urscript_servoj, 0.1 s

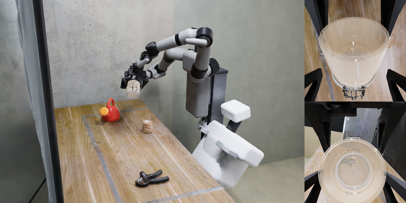R joints -9 56 -22 -129 42 -7 -43, 418 -6 294, 17 98 6, 97 -18 19, 79. L joints 13 150 66 -129 85 22 -49, 424 48 314, 13 -27 -95, -96 19 -18, 88. Camera 942 1686 845, -34 -88 -34, -93 36 0
servoj([-0.1614, 0.9740, -0.3875, -2.2550, 0.7287, -0.1298, -0.7541]) # right
rq_move(32) # right
servoj([0.2237, 2.6264, 1.1562, -2.2531, 1.4793, 0.3801, -0.8504]) # left
rq_move(5) # left

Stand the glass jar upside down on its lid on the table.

rq_move(146) # right
servoj([0.2818, 2.6336, 1.1988, -2.2387, 1.4715, 0.4032, -0.8376]) # left
rq_move(0) # left
